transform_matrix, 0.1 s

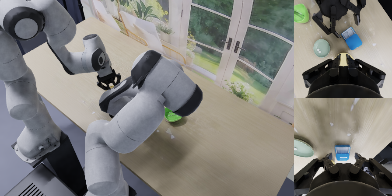R 319 40 43, -2 51 -86, -100 -1 2, 80. L 387 129 77, 5 -26 -96, -84 51 -18, 20. Camera -221 -588 1122, 50 40 -77, 62 -78 0
right matrix: 0.000 -1.000 -0.023 0.319 -0.858 -0.012 0.513 0.040 -0.513 0.020 -0.858 0.043; gripper: 0.080
left matrix: -0.538 -0.842 0.047 0.387 -0.820 0.509 -0.263 0.129 0.197 -0.180 -0.964 0.077; gripper: 0.020

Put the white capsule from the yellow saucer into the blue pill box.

right matrix: 0.033 -0.999 -0.007 0.324 -0.878 -0.032 0.477 0.018 -0.477 -0.009 -0.879 0.079
left matrix: -0.621 -0.782 0.059 0.401 -0.773 0.597 -0.216 0.138 0.133 -0.180 -0.975 0.072
